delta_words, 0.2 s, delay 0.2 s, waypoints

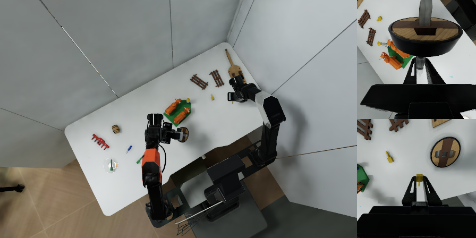R 321 1372 432, -7 98 16, 100 7 0, 14. L -30 1303 220, 53 83 17, -12 26 -96, 20. Camera 1462, 0 98 22, 100 0 0

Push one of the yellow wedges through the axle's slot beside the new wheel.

R left 26 up 17 near 21 tipaway 4 ccw 1 tipleft 2 close 14 L right 0 tipaway 0 close 20
